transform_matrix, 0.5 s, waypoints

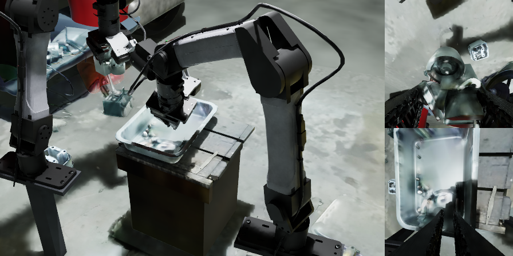R 187 25 92, 37 14 -92, -7 -98 -17, 18. L 374 299 126, 13 14 -98, -86 51 -4, 66. Camera -677 -364 751, 76 30 -58, 36 -93 0
right matrix: 0.928 -0.068 0.365 0.187 -0.125 -0.983 0.136 0.025 0.350 -0.172 -0.921 0.092; gripper: 0.018
left matrix: -0.498 -0.858 0.126 0.374 -0.847 0.512 0.142 0.299 -0.187 -0.036 -0.982 0.126; gripper: 0.066

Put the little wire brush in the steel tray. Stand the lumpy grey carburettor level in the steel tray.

right matrix: 0.927 -0.130 0.352 0.154 -0.165 -0.984 0.073 -0.037 0.337 -0.126 -0.933 0.121; gripper: 0.030
left matrix: -0.628 -0.766 0.135 0.354 -0.755 0.642 0.131 0.240 -0.187 -0.019 -0.982 0.126; gripper: 0.026
